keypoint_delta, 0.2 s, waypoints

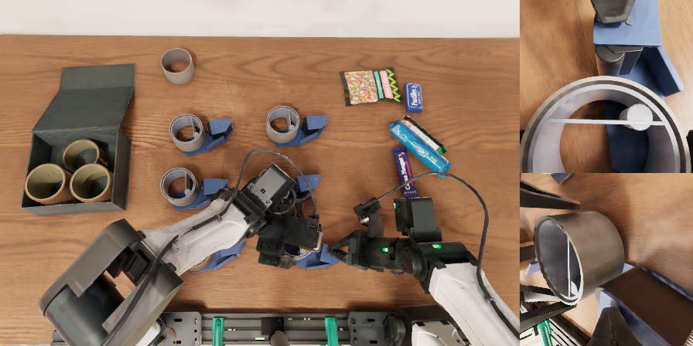R 161 713 81, -69 71 13, 70 71 -11, 0. L 85 732 103, 59 79 -17, -25 -3 -97, 95. Camera 777, 1 94 33, 100 -1 0

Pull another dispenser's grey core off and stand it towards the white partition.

R500509491502505492509509489 L500502500498502499499500508
